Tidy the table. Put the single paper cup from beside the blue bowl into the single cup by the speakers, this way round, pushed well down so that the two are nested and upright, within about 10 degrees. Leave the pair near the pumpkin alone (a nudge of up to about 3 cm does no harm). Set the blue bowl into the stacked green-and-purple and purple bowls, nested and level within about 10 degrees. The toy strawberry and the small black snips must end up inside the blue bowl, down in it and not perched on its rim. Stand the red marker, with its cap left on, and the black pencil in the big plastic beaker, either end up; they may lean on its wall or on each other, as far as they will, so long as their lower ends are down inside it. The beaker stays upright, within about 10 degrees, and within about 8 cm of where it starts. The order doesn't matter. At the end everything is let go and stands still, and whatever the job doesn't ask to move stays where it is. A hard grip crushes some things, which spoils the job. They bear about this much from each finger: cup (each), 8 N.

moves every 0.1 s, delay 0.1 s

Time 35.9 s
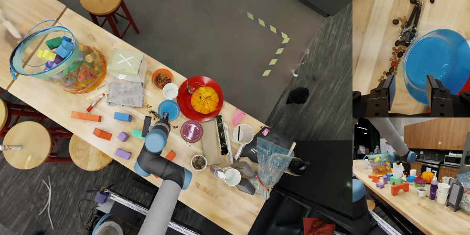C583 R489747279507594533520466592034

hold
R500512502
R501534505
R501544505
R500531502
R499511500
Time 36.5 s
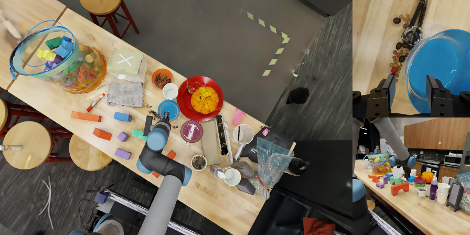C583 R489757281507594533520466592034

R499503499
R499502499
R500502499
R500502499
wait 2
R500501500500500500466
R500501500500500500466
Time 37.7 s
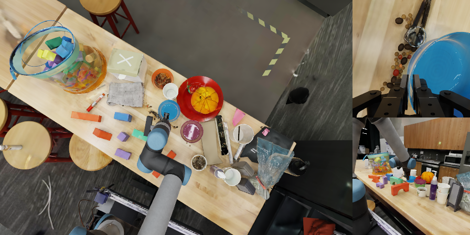C583 R489758281507594533520466592005

R500501500500500500495
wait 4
R499494497
R498487495
R496466490
R495449487
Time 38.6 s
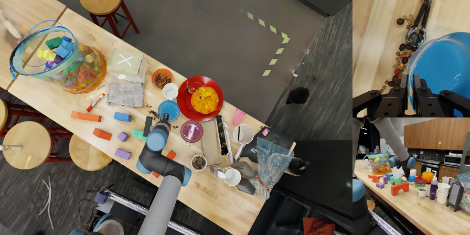C583 R488756279507594533520466592005

R502442486
R510448487
R511468493
R505483498
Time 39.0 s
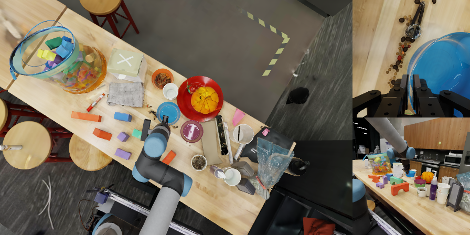C583 R489739274507594532520467592005

R501495502
R501496502
R501496501
R500496501
R500497501
R500498501
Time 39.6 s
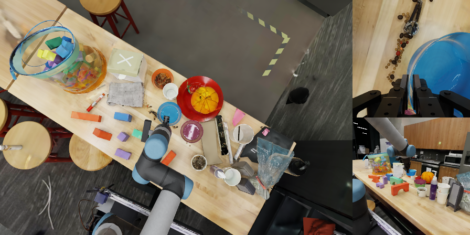C583 R490737274507594533520466592005

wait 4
R517500489500506500495
R552503463500520500495
R581505438500533500495
R573506439500531500495
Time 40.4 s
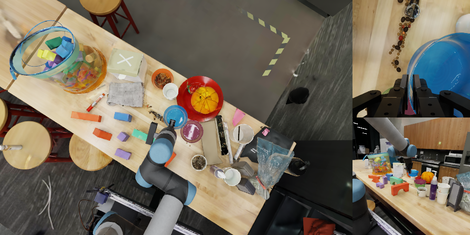C583 R500737267512594532533466588005

R539503465500517500495
R510502489500505500495
hold
hold
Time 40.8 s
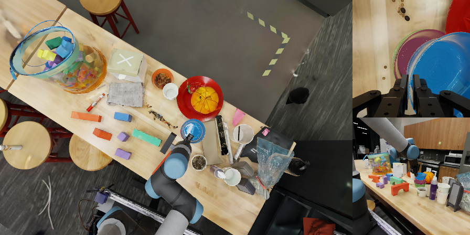C583 R514738255518594529551466579005

hold
R500513500
R501536500
R500546499
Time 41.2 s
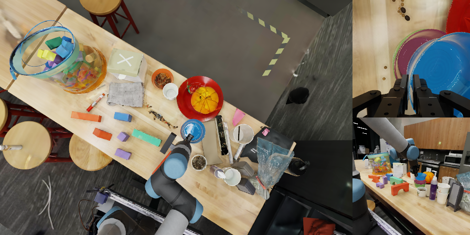C583 R515740255518594529551466579005

R499532498
R499512499
R500503499
R500503499
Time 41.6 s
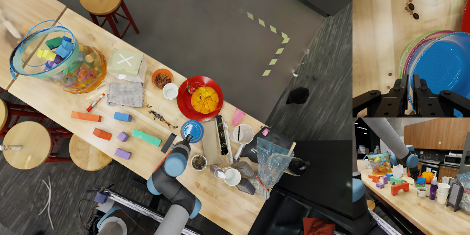C583 R514749255518594529551466579005

R500502499
R500502500
hold
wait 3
R500500500500500500519
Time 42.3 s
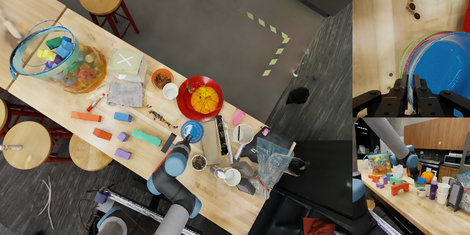C583 R514750255518594529551466579005

R500500500500500500519
R500500500500500500519
R500499500500500500506
R499493499
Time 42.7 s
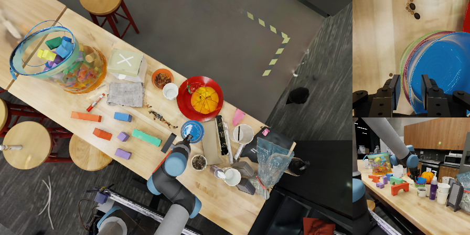C583 R514750255518594529551466579024

R499486498
R498477497
R498473496
R495471500493500504500
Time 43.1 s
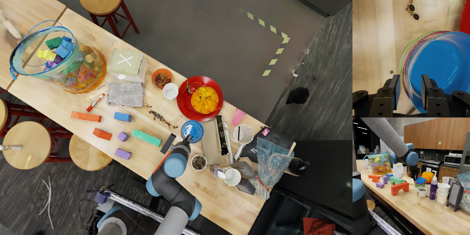C583 R514745254518594528551467579024

R493472504486500508500
R490474509481500511508
R487477510481500512508
R491486508488500508507
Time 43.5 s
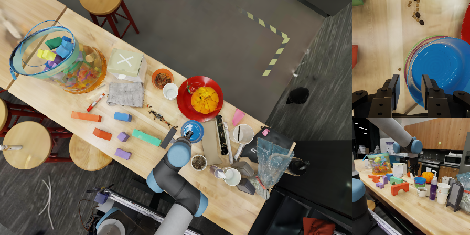C583 R511736255508599512553486583028

R495494504495500503500
hold
hold
hold
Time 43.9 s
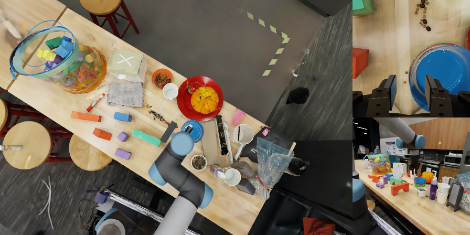C583 R509734257503600504554494584031

hold
R492503512
R470516541499500502500
R439536575498500503500
R411553592497500503500
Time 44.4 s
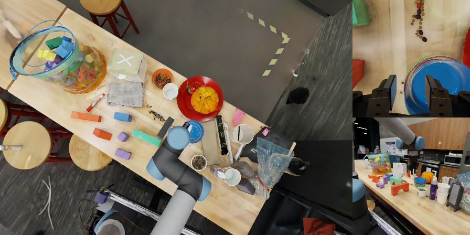C583 R503737265502600504554496584031

R402558584497500502500
R422546556497500501500
R460523526
R489507506
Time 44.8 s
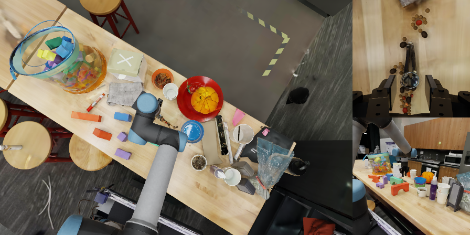C583 R473754291500600500554500584031

hold
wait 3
R501512500500501500500
R501534499500504500500
R501543498500505500500
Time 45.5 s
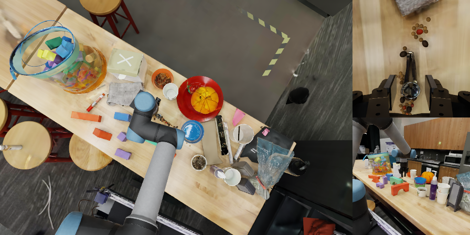C583 R472758292500600500555500584031

R501529498500504500500
R501510499
hold
hold
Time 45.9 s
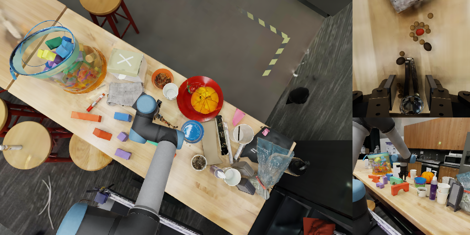C583 R472766292500600500558500582031

hold
R501501499499500500469
R501501500499500500469
R500500500500500500471
R500500500500500500483
